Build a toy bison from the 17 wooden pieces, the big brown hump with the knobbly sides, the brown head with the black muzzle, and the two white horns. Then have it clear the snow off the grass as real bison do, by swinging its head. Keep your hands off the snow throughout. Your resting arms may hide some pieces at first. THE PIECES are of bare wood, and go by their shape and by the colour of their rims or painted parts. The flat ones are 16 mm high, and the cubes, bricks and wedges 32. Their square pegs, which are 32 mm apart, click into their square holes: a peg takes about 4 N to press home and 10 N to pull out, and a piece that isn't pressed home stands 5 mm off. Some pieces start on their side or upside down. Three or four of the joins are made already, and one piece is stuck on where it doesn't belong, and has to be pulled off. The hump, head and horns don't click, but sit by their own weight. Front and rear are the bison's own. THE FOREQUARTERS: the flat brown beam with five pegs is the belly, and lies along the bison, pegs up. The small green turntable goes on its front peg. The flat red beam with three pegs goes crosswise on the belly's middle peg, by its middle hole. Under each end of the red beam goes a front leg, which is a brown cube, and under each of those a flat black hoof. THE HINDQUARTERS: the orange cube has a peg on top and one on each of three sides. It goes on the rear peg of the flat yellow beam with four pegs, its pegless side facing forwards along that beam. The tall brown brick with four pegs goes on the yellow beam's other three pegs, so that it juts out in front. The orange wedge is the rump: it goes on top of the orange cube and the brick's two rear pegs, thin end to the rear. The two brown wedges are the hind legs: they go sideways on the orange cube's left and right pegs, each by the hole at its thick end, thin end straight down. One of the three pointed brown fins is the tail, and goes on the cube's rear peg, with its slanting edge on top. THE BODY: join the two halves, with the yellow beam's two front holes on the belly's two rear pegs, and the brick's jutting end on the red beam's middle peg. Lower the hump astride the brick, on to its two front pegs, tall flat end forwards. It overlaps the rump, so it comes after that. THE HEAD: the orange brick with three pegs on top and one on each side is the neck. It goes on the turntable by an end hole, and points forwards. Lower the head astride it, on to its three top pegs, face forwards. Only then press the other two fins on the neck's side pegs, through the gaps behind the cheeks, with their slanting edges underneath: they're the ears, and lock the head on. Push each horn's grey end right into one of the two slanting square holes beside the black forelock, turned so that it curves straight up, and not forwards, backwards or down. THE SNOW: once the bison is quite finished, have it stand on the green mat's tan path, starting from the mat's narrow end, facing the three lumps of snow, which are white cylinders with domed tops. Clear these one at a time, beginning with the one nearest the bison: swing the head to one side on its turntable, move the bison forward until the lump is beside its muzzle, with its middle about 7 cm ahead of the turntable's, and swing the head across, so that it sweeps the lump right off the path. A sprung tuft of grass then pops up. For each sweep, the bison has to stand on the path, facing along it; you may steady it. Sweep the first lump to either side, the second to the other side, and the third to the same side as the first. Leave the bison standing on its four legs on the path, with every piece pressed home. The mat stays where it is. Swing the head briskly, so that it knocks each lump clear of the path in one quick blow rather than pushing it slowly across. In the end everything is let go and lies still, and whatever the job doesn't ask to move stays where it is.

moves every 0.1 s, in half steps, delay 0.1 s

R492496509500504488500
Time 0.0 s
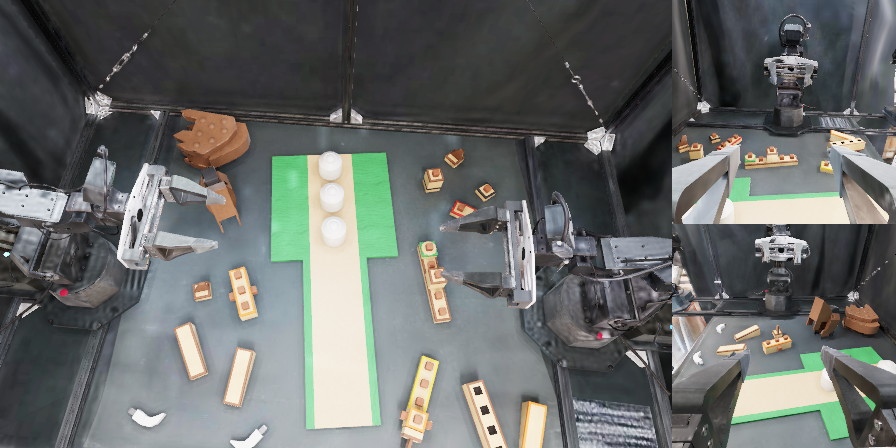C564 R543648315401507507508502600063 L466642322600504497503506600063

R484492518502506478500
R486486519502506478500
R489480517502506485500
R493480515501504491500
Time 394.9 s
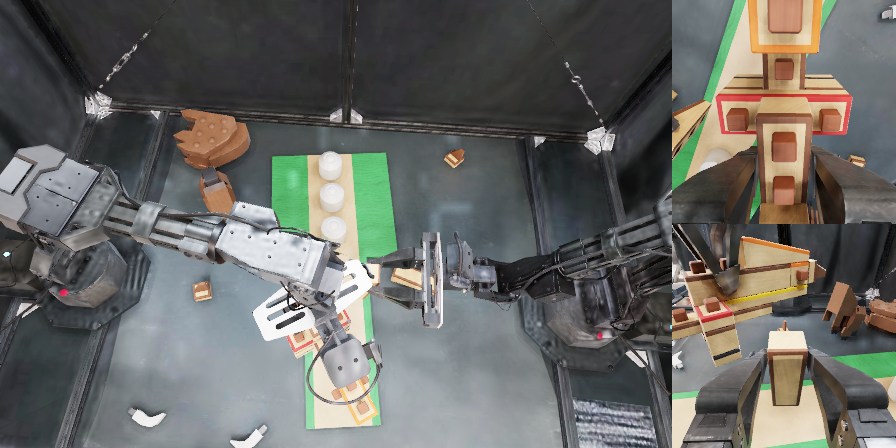C564 R518672313400502505505501600031 L498668293495599510586499550031

R494492499 L515502479498544496490
R494492499 L512504481498544496490
R494492501 L509504482498544496490
R494492501 L503508483498544496490
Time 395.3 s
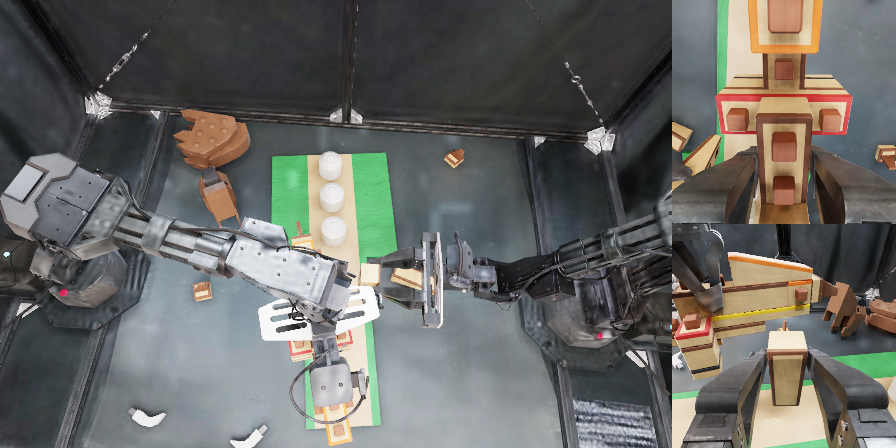C564 R518672313400502505505501600031 L500672290497599511597501524031

R496494500 L498514485499544497490
R496496500 L496516488498530499490
R496494500 L495512492497514498490
R496496500 L498508496498504496490
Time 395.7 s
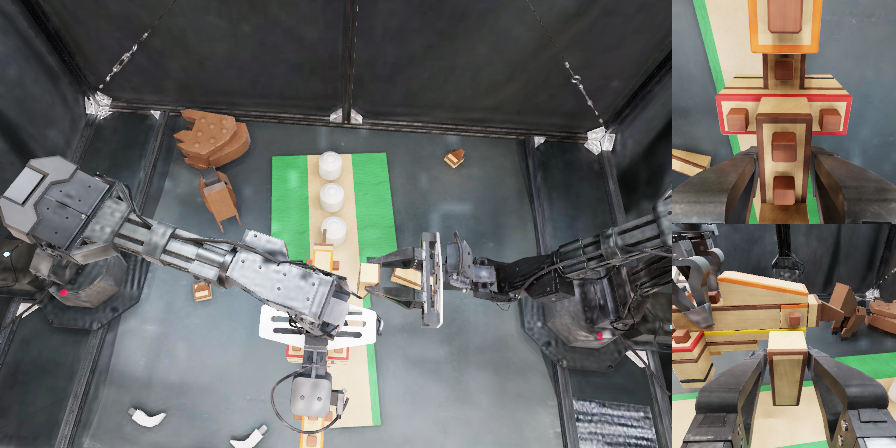C564 R518672313400502505505502600031 L501676287499599511600501499031

R496494500 L498504496
R496494500 L498500496
R496494500 L498500496
R496494500 L498502496
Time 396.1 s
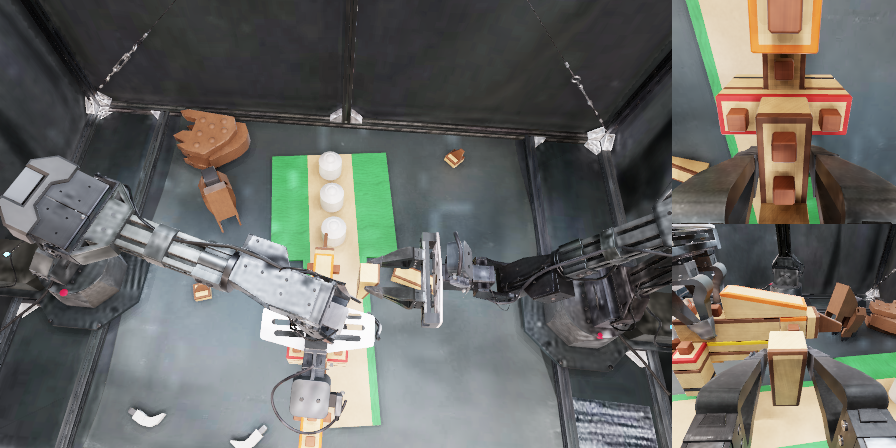C564 R518672313400502505505502600031 L500680287499599511600501497031

R497496501 L498496496
R497496501 L498492496
R496494500 L498488496
R496496500 L498484496
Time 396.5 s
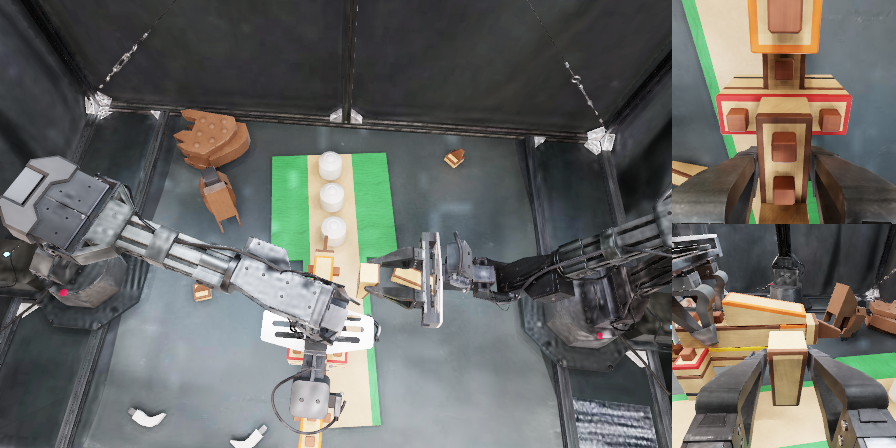C564 R518672313400501505505502600031 L500682287499599511600501497031

R496494500 L498484496
R497496501 L499484494
R496496500 L498484496
R496496500 L498482496
R497496501 L498484496
R497496501 L500482496
R497496501 L498482496
R497496501 L498484496
R497496501 L498484496
R497496501 L499482497
L499482497
L499482497
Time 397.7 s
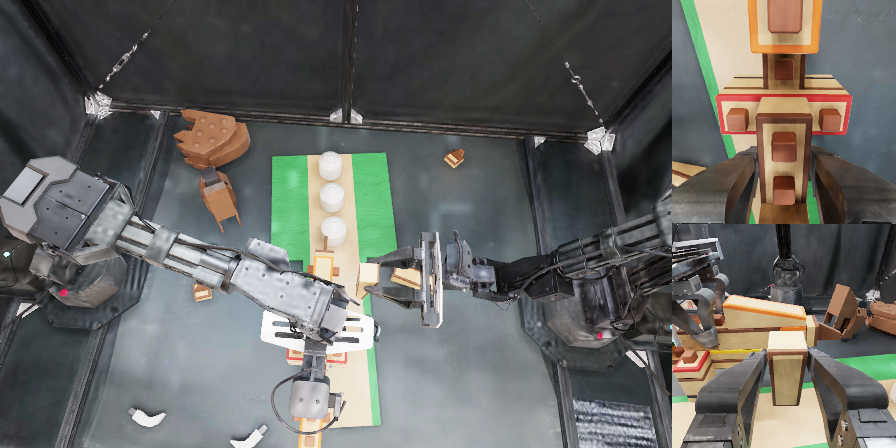C564 R517671313400501505505502600031 L500683287499599511600501497031

L499482497
L498484496
L499482497
L500488496
L501492498
L501490498
L499488497
L499486497
L498486499
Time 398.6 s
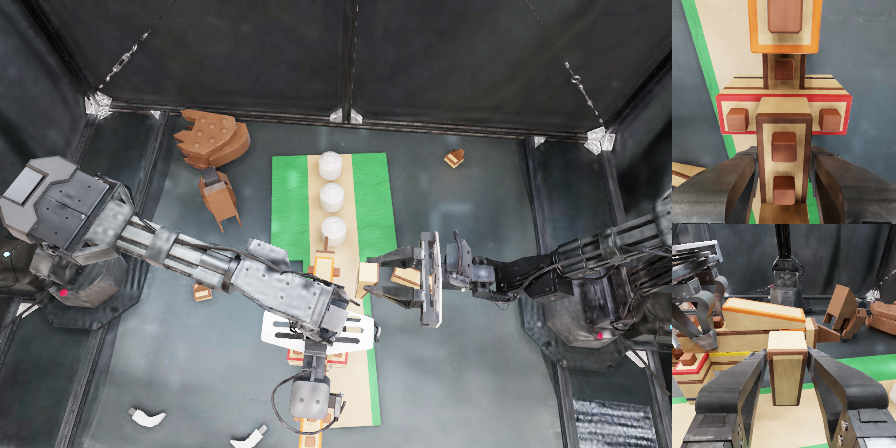C564 R517671313400501505505502600031 L500683287499599511600501497031

L499486497
L498486499
L498486499
L499486497
L499486497
L498486499
L499486497
L499488497
L499486497
L499486497
L499486497
L499486497
L500488500
L500488500
L500490500
L500492500
L500492500
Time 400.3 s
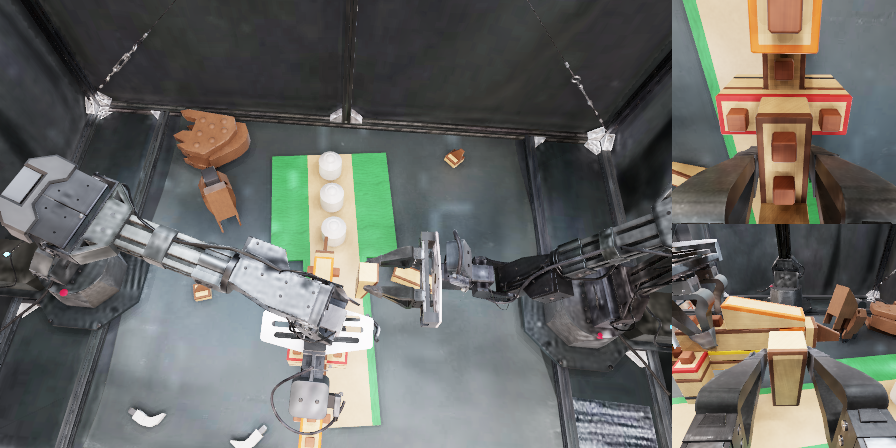C564 R517671313400501505505502600031 L500682287500599511600501497031

L500492500
L500492500
L500492500
L500494500
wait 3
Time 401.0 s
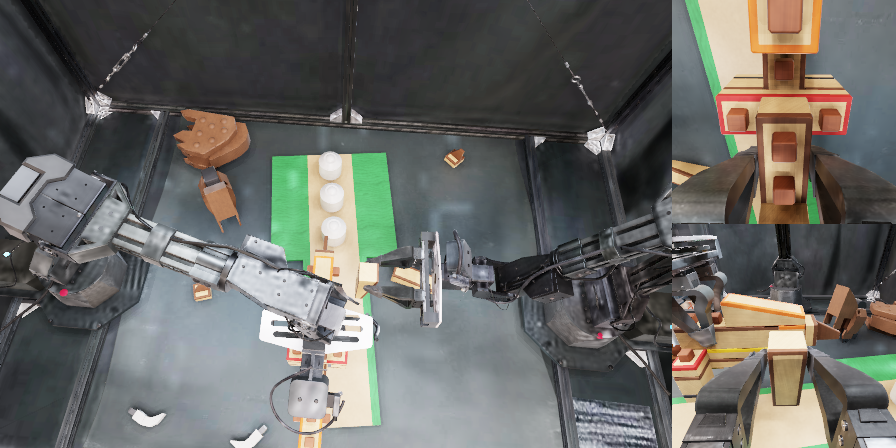C564 R517671313400501505505502600031 L500681287500599510600500497031

hold
R491506504
R484506507502500501490
R483510508
R489508507
R488506504503500499490
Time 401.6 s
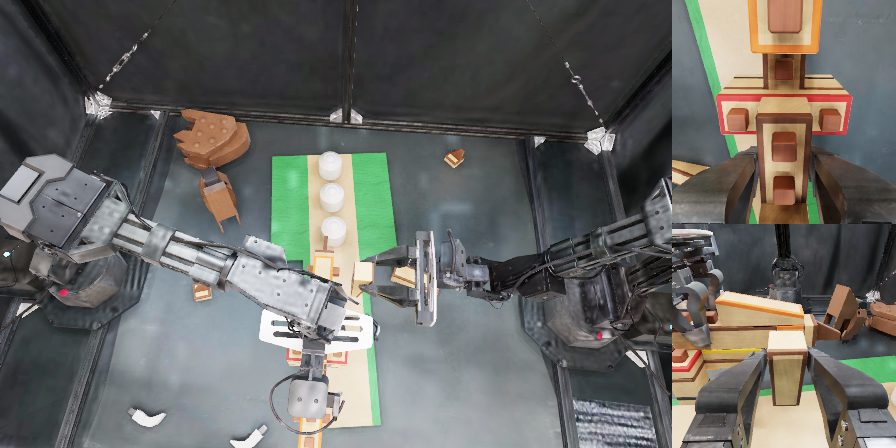C564 R515672314400500505505502600031 L500681287500599510600500497031

R488508504
R485508505
R486508508504500500490
R490506505
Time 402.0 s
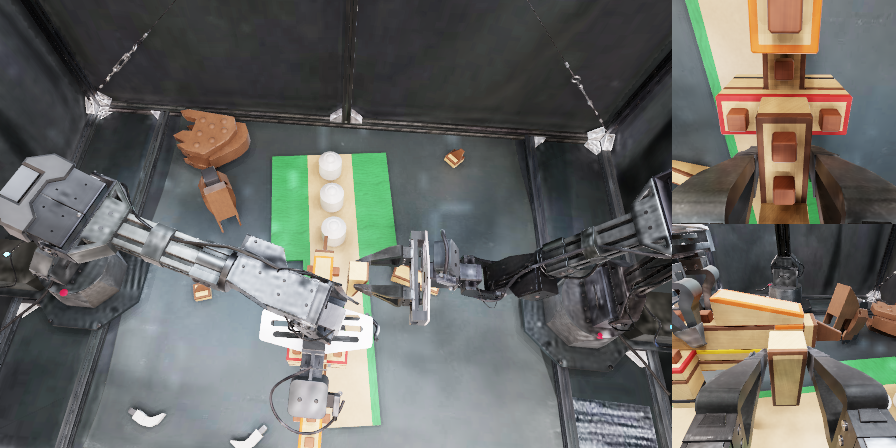C564 R513674314400501504504501600031 L500681287500599510600500497031

R493502503
hold
hold
hold
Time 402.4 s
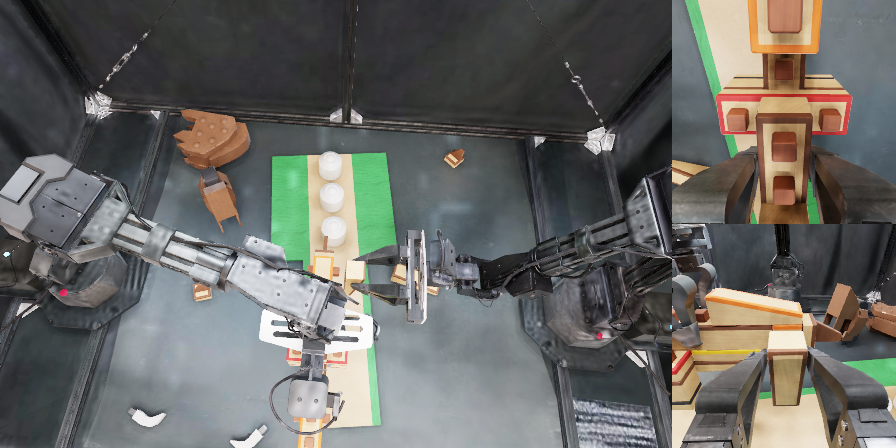C564 R512674315400500504504500600031 L500681287500599510600500497031

hold
hold
hold
R496502502
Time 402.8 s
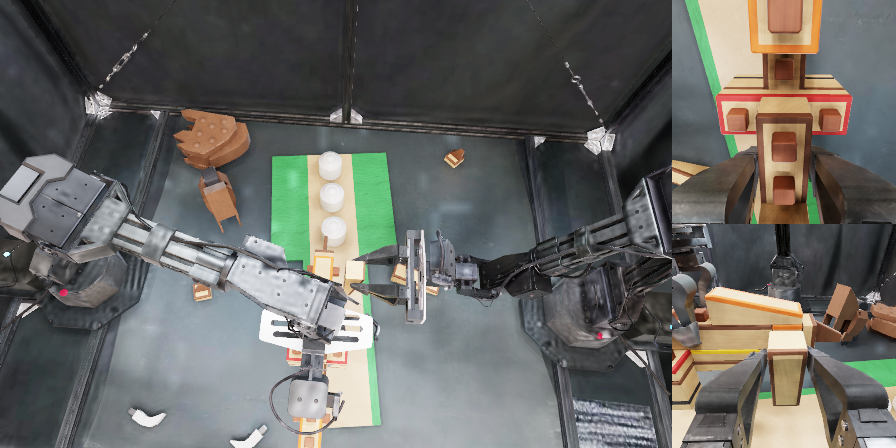C564 R512674315400500504504500600031 L500681287500599510600500497031

R493504503
R492506505
R491506504
R493504503
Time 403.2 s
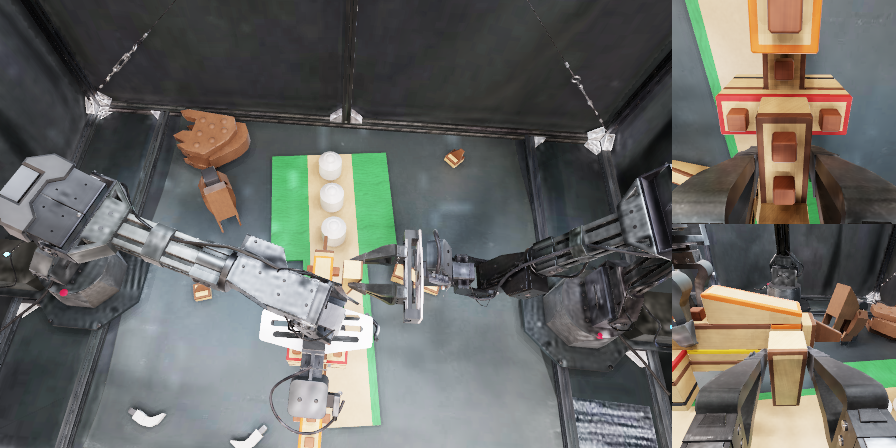C564 R511675315400500504504499600031 L500681287500599510600500497031

hold
R493498500
R488498500
R488500500
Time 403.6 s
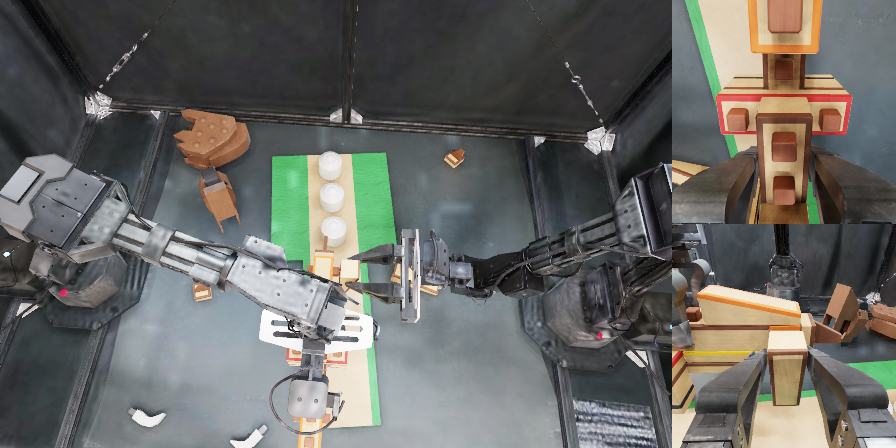C564 R510675316400500504504499600031 L500681287500599510600500497031

R494502499
hold
hold
hold
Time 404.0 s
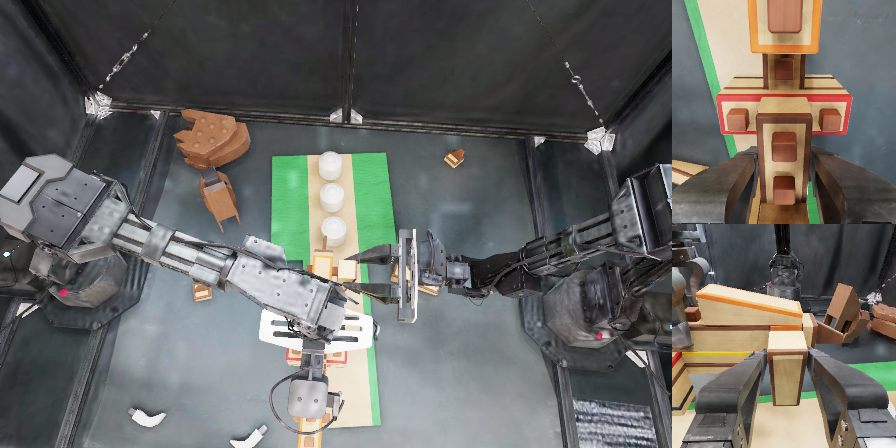C564 R509675316400500504504499600031 L500681287500599510600500497031

hold
hold
R497498501 L503500502500504500490
R492496502 L507500504499506497490
R490494501 L513498506501508494490
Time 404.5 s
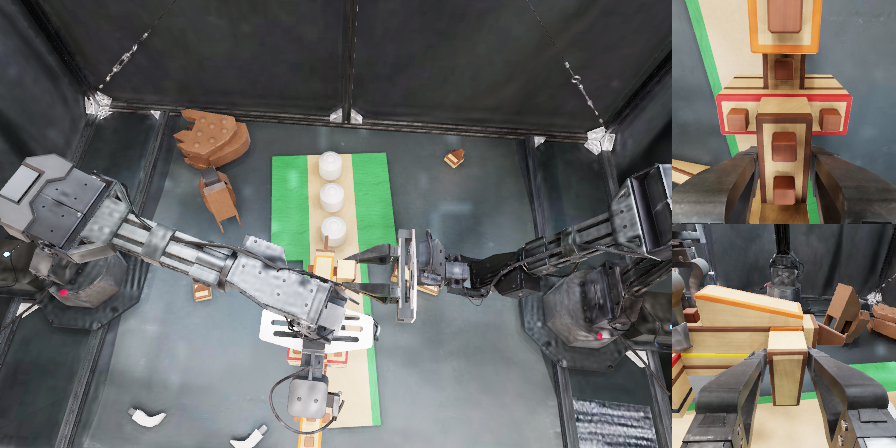C564 R508675316400501504504499600031 L500681287501599510600500496031

R488494500501500503490 L516498508503510492490
R490494501 L515498507501508494490
R493494500 L510498506503506495490
R496494500 L513496506501506494490
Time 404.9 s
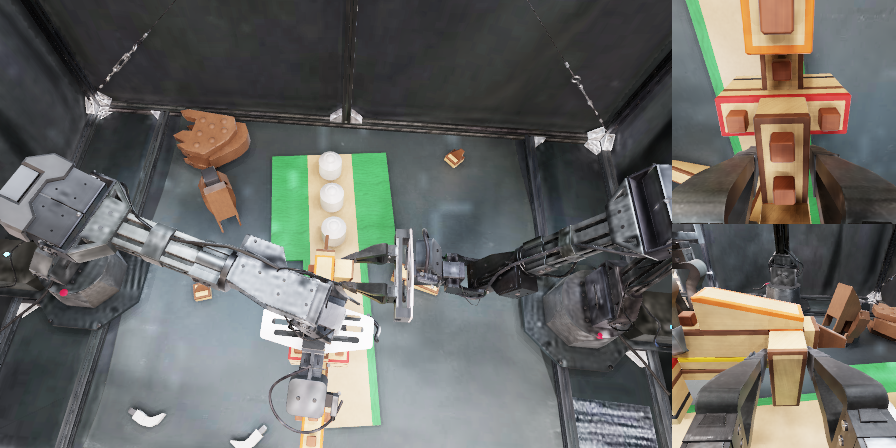C564 R507676316400501505505499600031 L501682287502599510600499494031

R496494500 L513496506501506494490
R496494500 L506498501499502497490
R498498499 L500498500500498500490
L500498500500496500490
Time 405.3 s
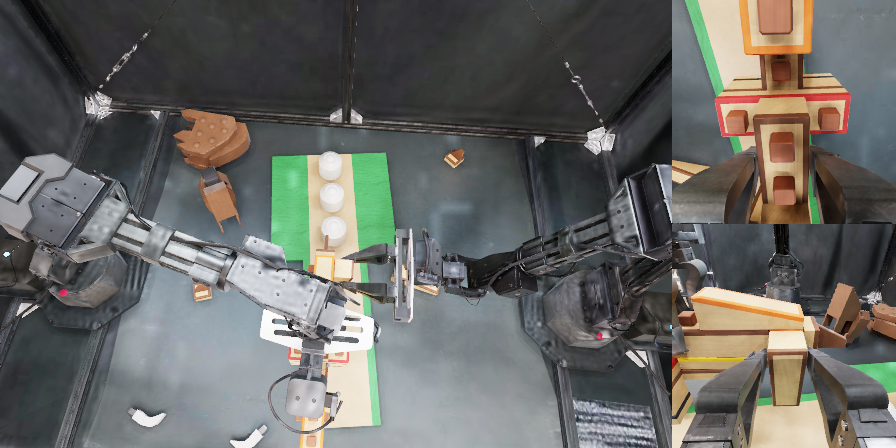C564 R507676316400501505505499600031 L501682287502599511600499493031

R500498500502498501490 L498500499499494502490
L496500500498494503490
L496500500499494502490
hold
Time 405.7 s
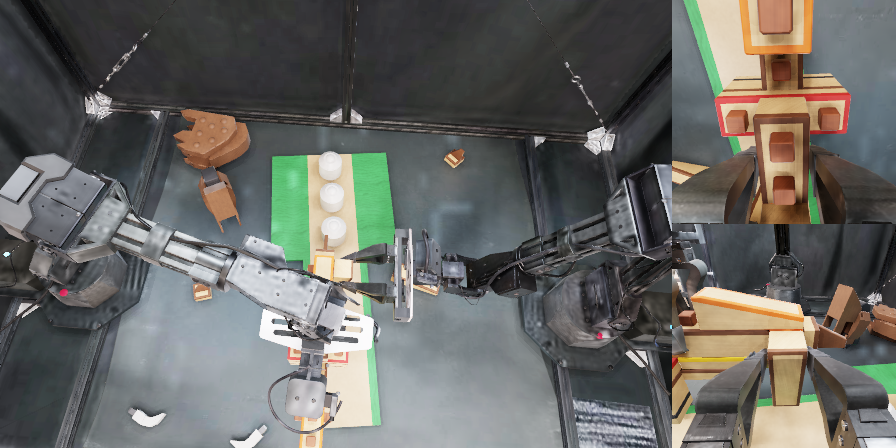C564 R507675316400500504504499600031 L501682287501599511600499494031

hold
hold
R507504500501500498490 L497500498499494502490
R511508502 L495500497498494503490
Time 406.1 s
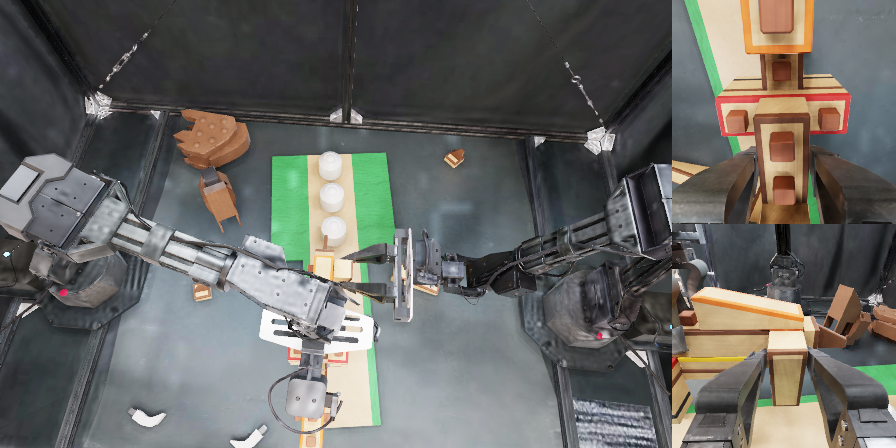C564 R507675316400500504504499600031 L501682287501599510600499494031

R511508502499500497490 L494500499498496503490
R514512504 L494500499
R516516505499502494490 L492502497498494503490
R513514506499502494490 L494502499500494504490
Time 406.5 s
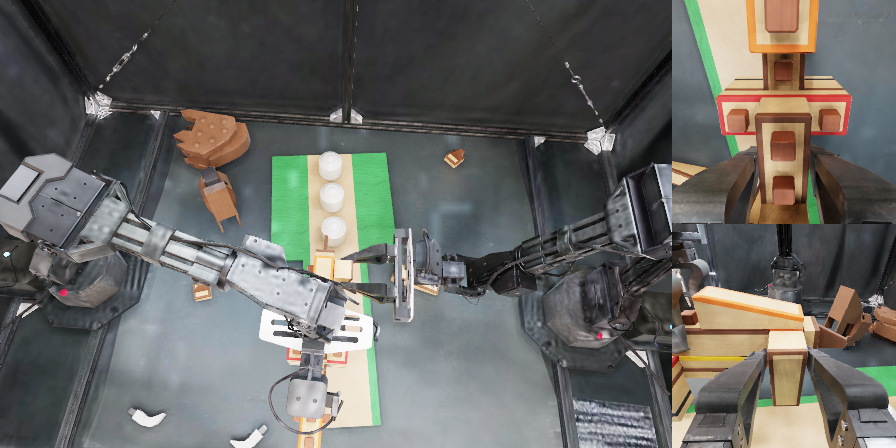C564 R507675316400500503503498600031 L500681287501600510600500496031

R512514503499502494490 L492502497
R514514504499502494490 L494502499
R512514503 L495500497
R512512503 L495500497
R512512503 L495502497
R512514503 L495502497
R512512503 L495502497
R512514503 L495502497
R512512503 L495502497
R512516503500502493490 L495502497
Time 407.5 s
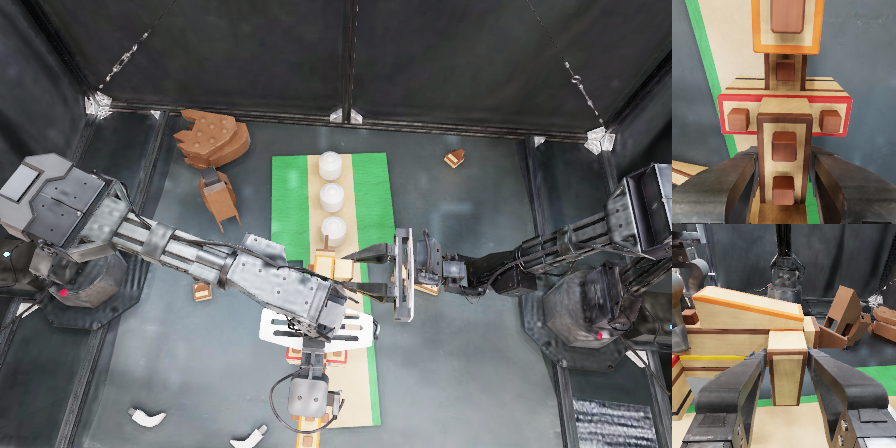C564 R507675316400500503503498600031 L500681287500600510600500497031

R512516503499502494490 L495502497
R512512503 L495502497
R513516501 L495502497
R512516503499502494490 L496502495
R512516500499500494490 L496502495
R512514500 L496504495
R512516503500500493490 L494504494
R512516503500502493490 L496504495
R512514503 L494504494
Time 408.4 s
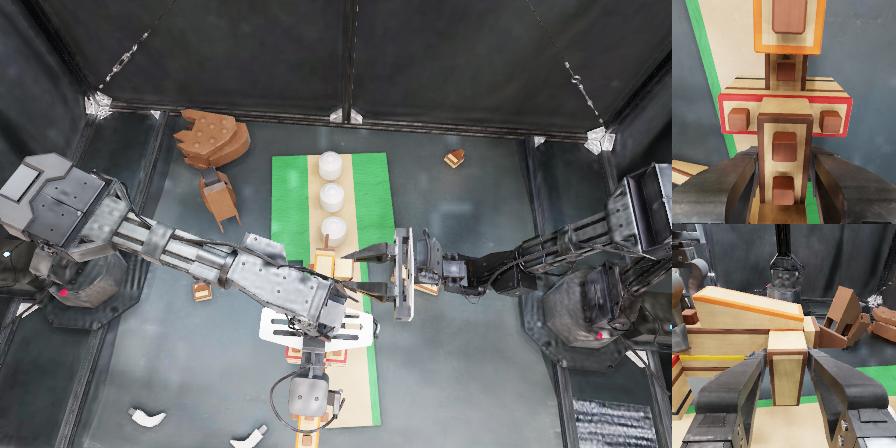C564 R507675316400500504504498600031 L500681287500600510600500498031

R512514500 L494504494
R513516501 L494504494
R511514502 L497502493
R511514502500500496517 L496504495
R513516501500500496517 L496504495
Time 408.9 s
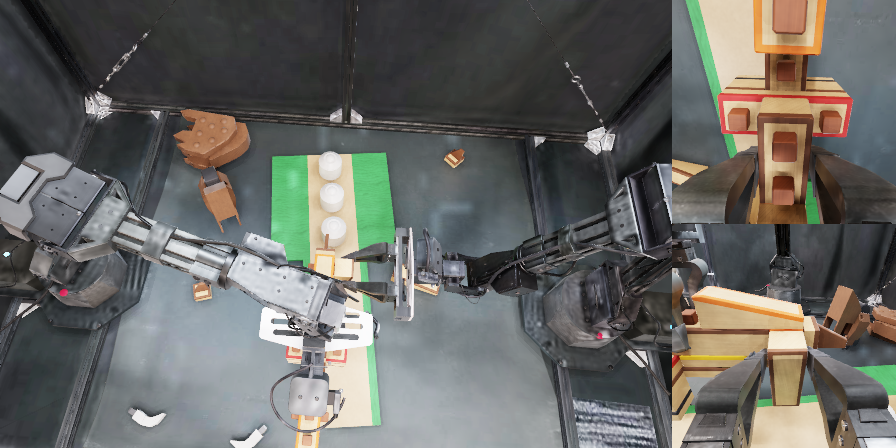C564 R507675316400500504504498600032 L500681287500600510600500498031

R511516502500502496515 L496504495
R509510501 L502504497
R508510498 L504504498
R507512497 L506504499
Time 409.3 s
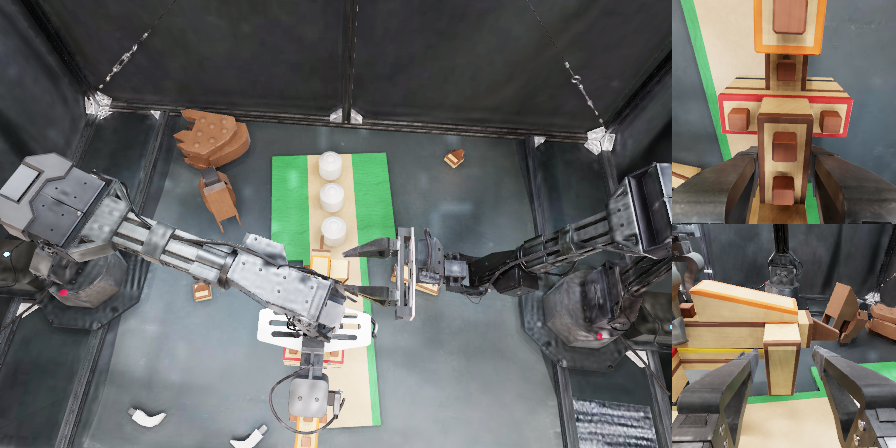C564 R508676317400501505505498600047 L499681286498600509600502500031

R508512498 L503504499
R508510498 L504504500
R508510498 L504504500
R507510497 L504504500
R507510497 L503504502
R507510497 L504504500
R507510497 L503504502
R507510497 L504504500
R505508496 L503504502
R504506498 L503504502
R502504497 L504504500
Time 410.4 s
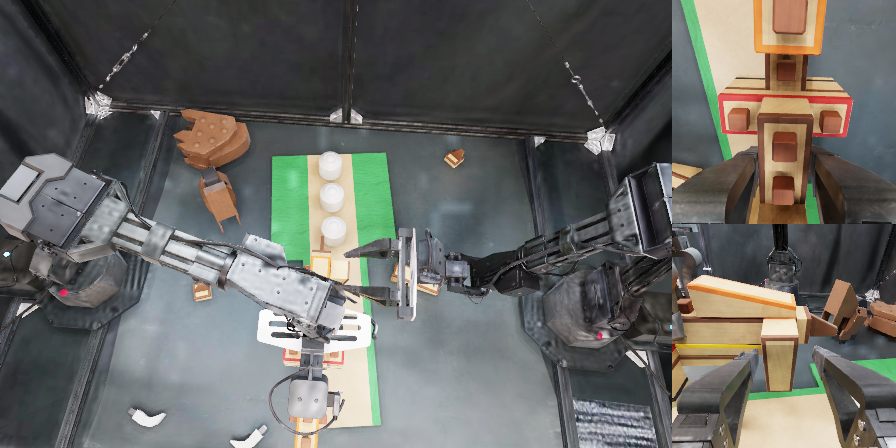C564 R509677317400502505505498600047 L499681286498600509600502500031

R499504497 L504504500
R501504498 L504504500
L503504502
L504504500
L503504502
R500502496 L503504499
L503504499
L503504499
L502504501
L503504499
R523500498 L503504499
R548500499
R562492499
R565488498 L503504499
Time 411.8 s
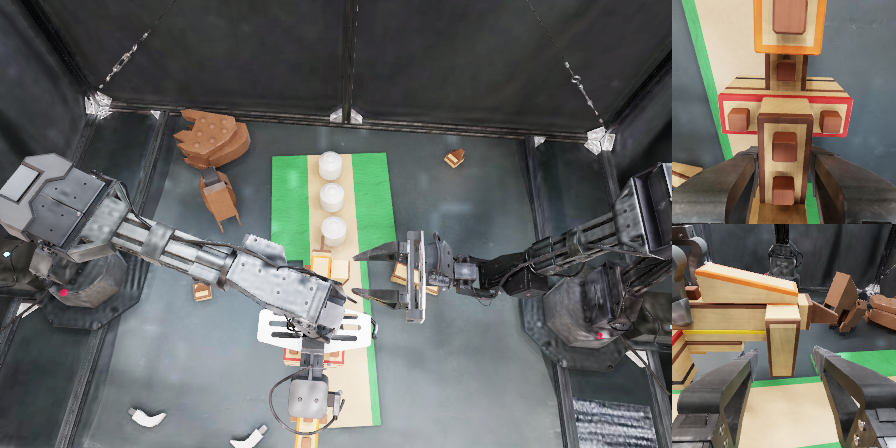C564 R514679316400504504504498600047 L499681286498600509600502499031

R558490501498500499500 L481482507
R550492503499500497500 L458464514
R543494506499502494500 L442448518
R535498508497504486505 L437434522
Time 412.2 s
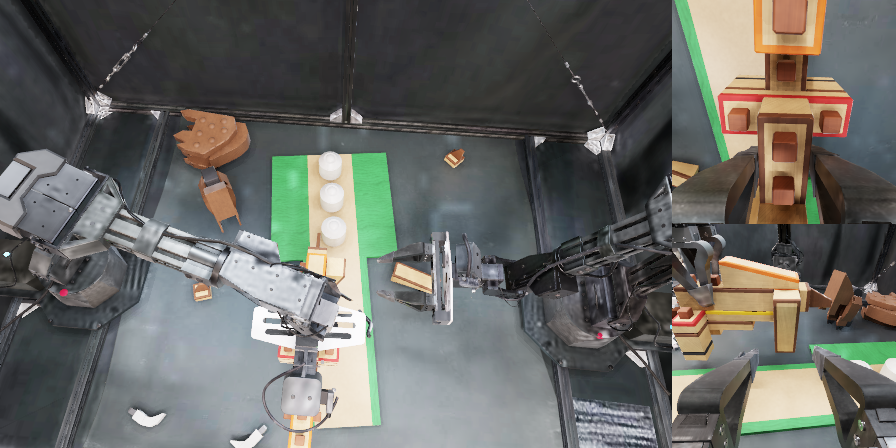C564 R524677315400505504504497600047 L496679287498600510600502499031

R525502509496504481505 L434436522
R520504510495504478500 L435440521
R518506513496506476500 L435444521
R515508517494508475500 L432446521
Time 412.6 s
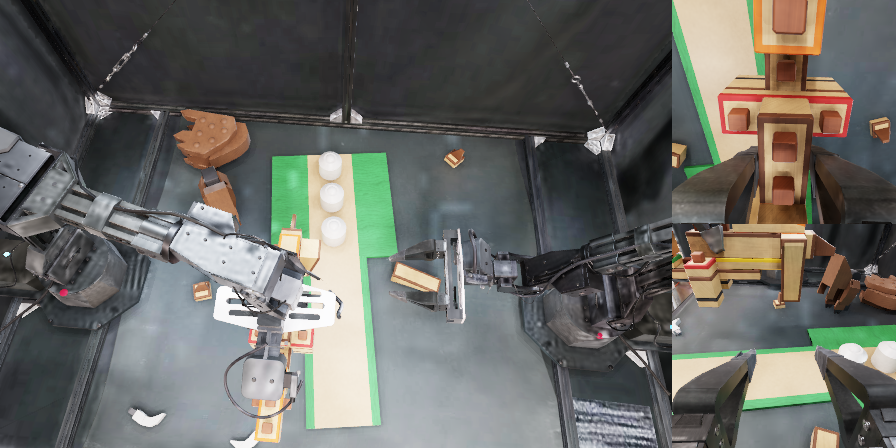C564 R529678316402517505505498600052 L486668291499600509600501499031

R513506517494508475500 L435450521
R511506521494508472506 L437466522
R509504527492512467506 L435482521
R509506531493514462507 L454520514
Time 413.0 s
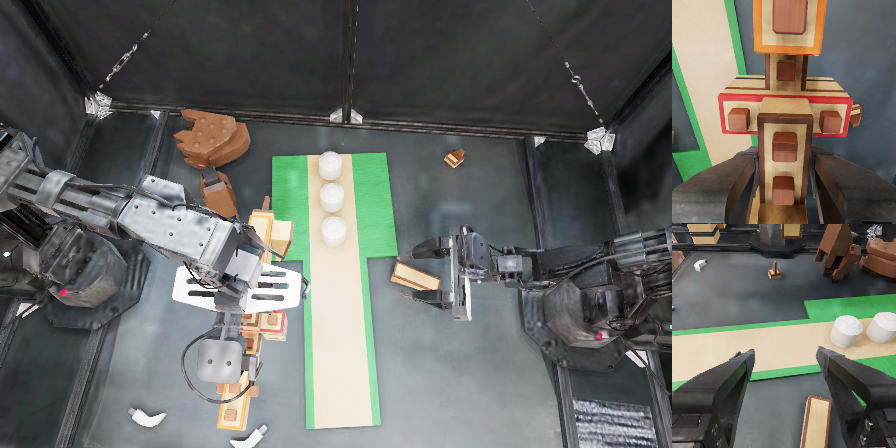C564 R533682317407535507508500600055 L476660294499600509600501499031

R507508530491514461500 L476550508
R504508531489514460500 L489544503
R503508530490512459500 L493524503
R504508528490512459500 L493510503
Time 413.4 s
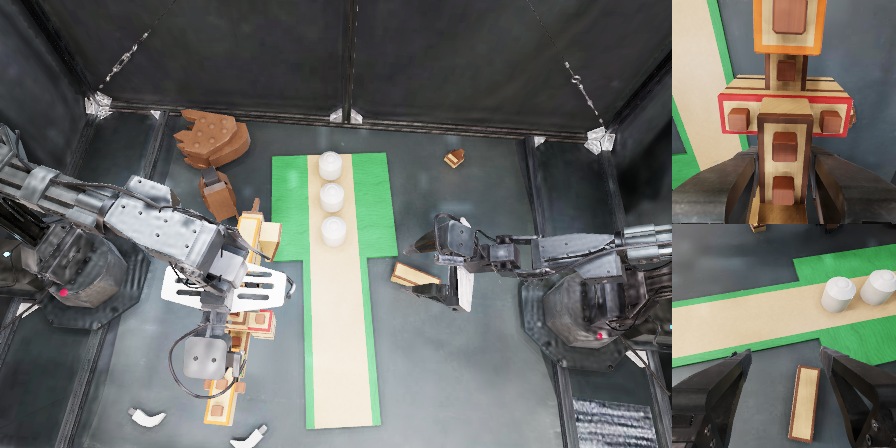C564 R535686321420559511515502599060 L472665295499600509600501498031

R500508526488512459500 L493506503
R499510525488512459500 L493504503
R497508524489512458500 L492504505
R496508521489512458500 L493504503
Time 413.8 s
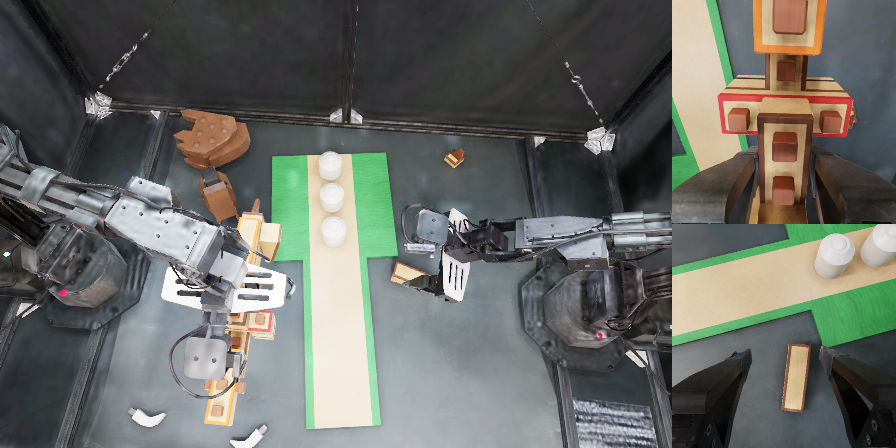C564 R537689324437577511520503598060 L472665295499600509600501498031

R496508521490510459500 L496504502
R496508521490510459500 L496504502
R496508521490510459500 L496504502
R496506518489510460500 L496504502
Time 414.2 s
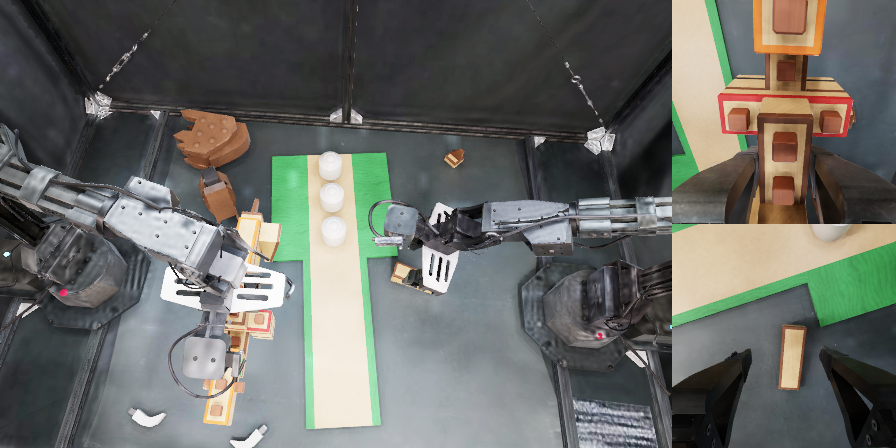C564 R538693326465593507526502597060 L471665295499600509600501498031

R496508518489510460500 L496504502
R493506515489510458500
R493506512489508458500
R491508511493506474500
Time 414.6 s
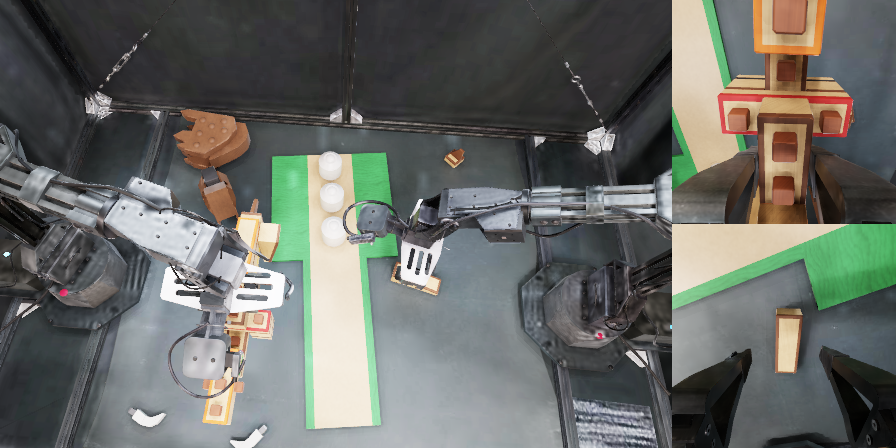C564 R539696327488599502529501596060 L471666295499600509600502498031

R492510509496506491500
R489510510
R489508510
R490508508
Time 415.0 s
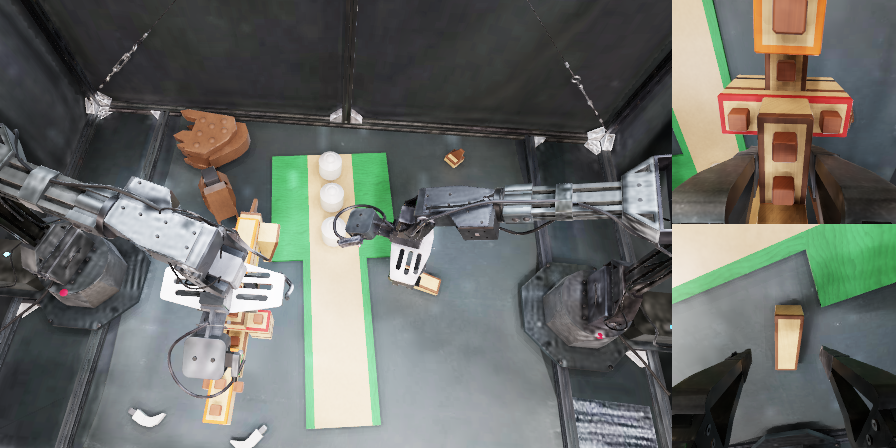C564 R539699327501600499531501595060 L471666295499600509600502498031

R495510508502504501500
R496512507
R500510507
R499504506
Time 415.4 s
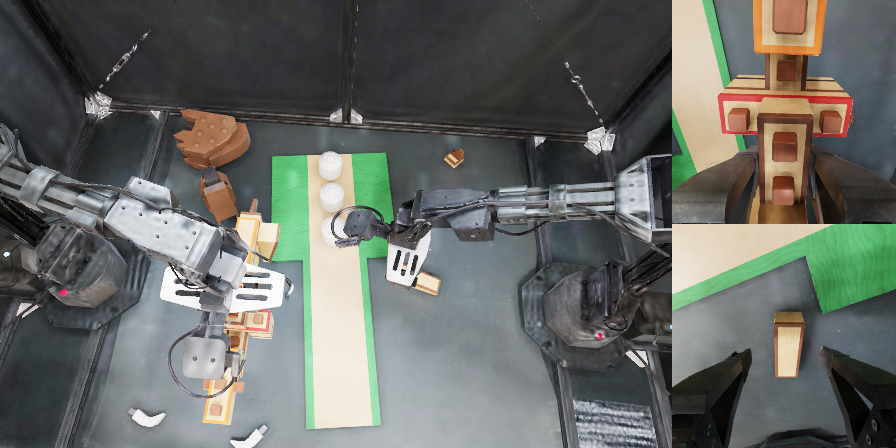C564 R538702328500600499531501595060 L471666295499600509600502498031

R499500506
R499498506
R499498506
R500496504
R500496504
R499498506
R499496506
R499496506
R499496506
R497496505
R500496504
R497496505
R499496506
R497496505
R499514506
R500528507
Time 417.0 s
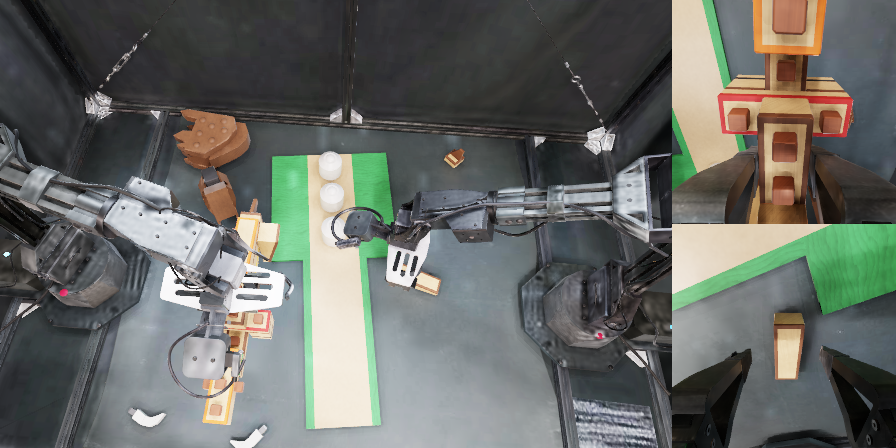C564 R538703328501600499532500595060 L471666295499600509600502498031

R500534507
R500522507
R501518506
R500516507
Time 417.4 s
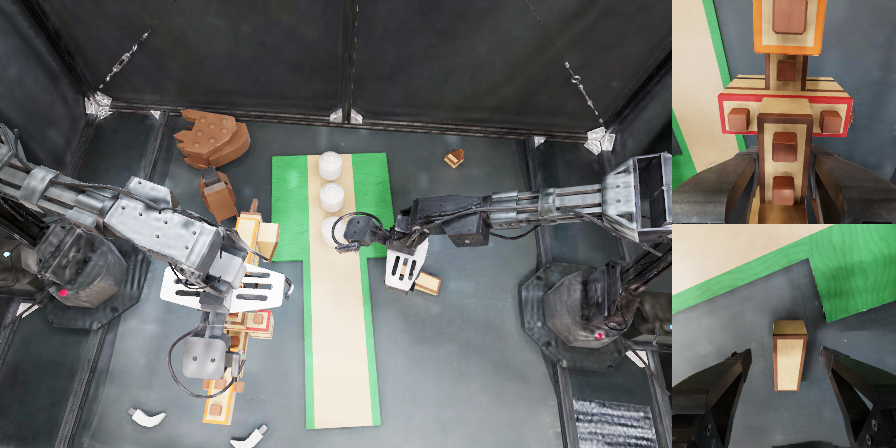C564 R538708328500600499532500595060 L471666295499600509600502498031

R502518508
R502518508
R500516507
R501516506
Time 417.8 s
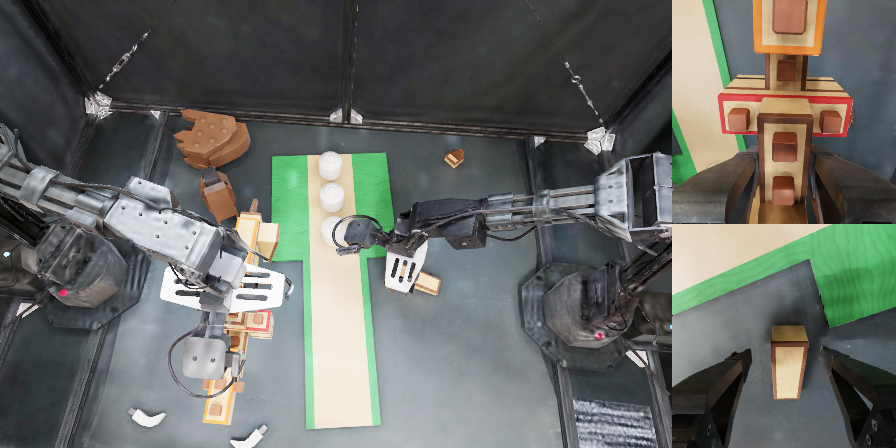C564 R538711328500600500532500595060 L471666295499600509600502498031

R501514506
R501508506
R501502506
R500500507
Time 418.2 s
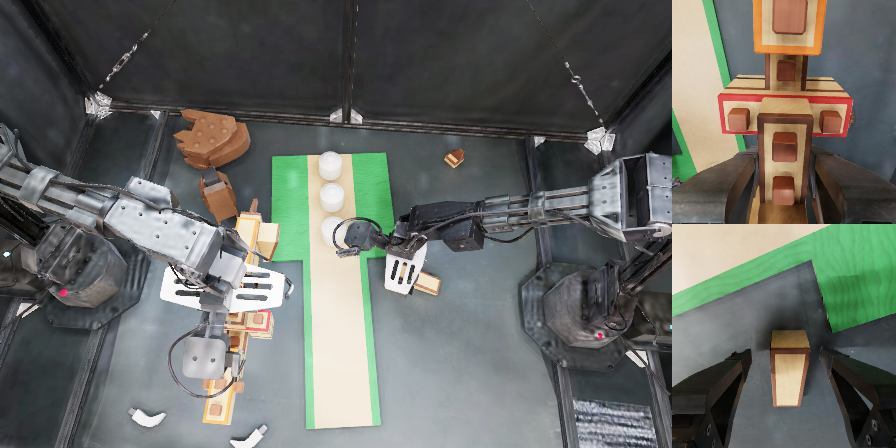C564 R538713328500600500532500595060 L471666295499600509600502498031

R501500506
R500500507
R500498507
R500498507
R500498507
R499498506
R499498506
R500498507
R499498506
R499498506
R500498507500502500460 L507490504498484499490
R499498506500502500460 L512482507499468497490
R500468504500502500460 L520476513501456498490
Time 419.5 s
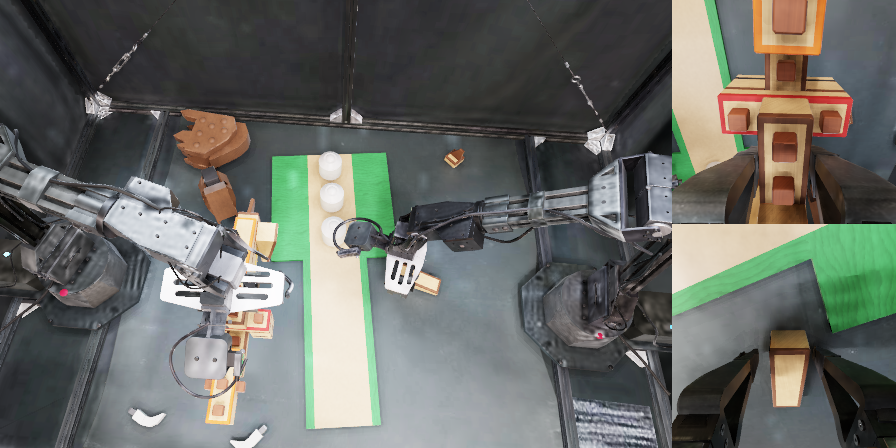C564 R539713328501600500532500595039 L471665296498600509600501504031

R500436504500502500470 L527474514501454498490
R493440507501502503470 L520488510500470500490
R484450507500504523470 L521492511499470502490
R483458504499508539490 L526490511499464502490
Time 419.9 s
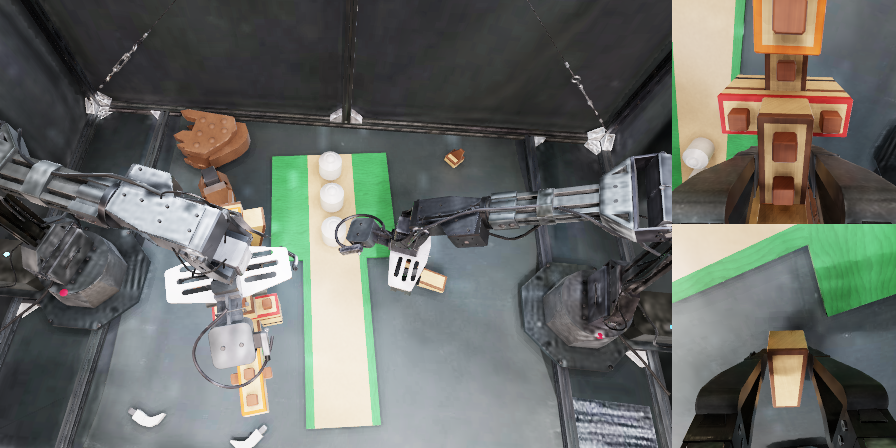C564 R540708328502600499532501595031 L474660298498600509596500527031

R487460499499510547490 L530488516502456501490
R489462495500508549490 L532486517502454501490
R489460491502506550490 L532488517500454500490
R490460486503506549490 L533488518500454500490
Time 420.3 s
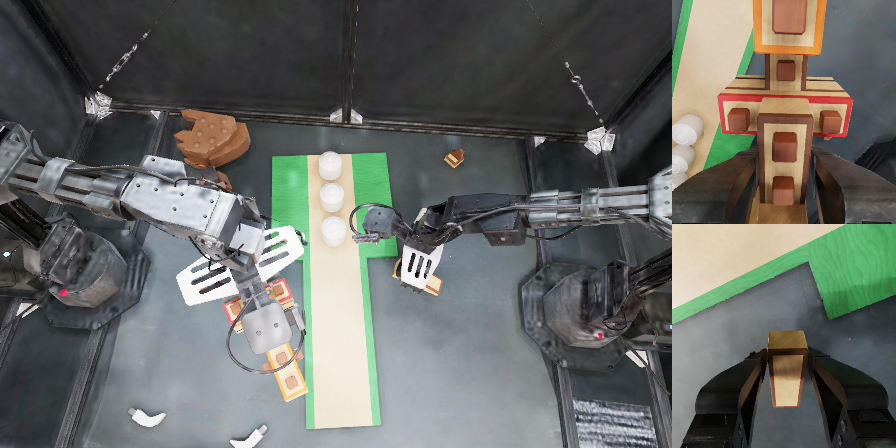C564 R538703326476597498535510593031 L478657301496600508586499551031

R487456483504504547490 L535492519500454500490
R488456478505502548490 L535492519502454501490
R486454470505500548490 L535492519500454500490
R483452466505500548490 L535494519500454500490
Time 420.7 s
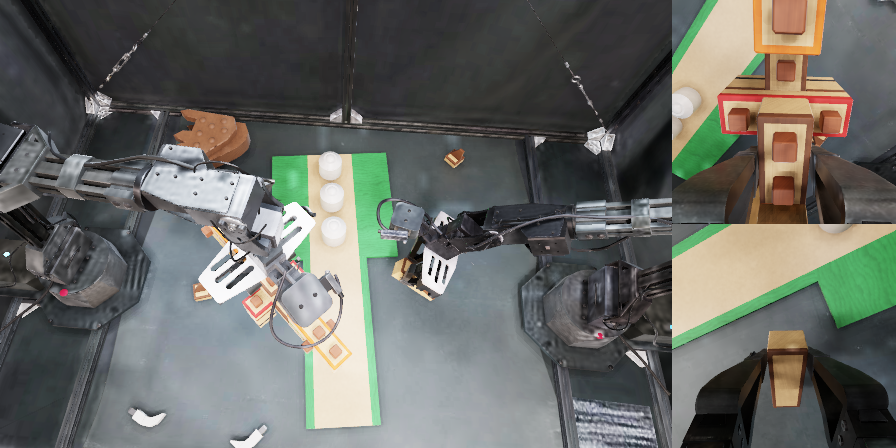C564 R537697323450586501533518593031 L482655304494600507567499574031

R484450462506498546490 L535496519500454500490
R484450462508496547490 L535498519500454500490
R483448456508494547490 L535500519500454500490
R481448455506496546490 L537498521500454500490
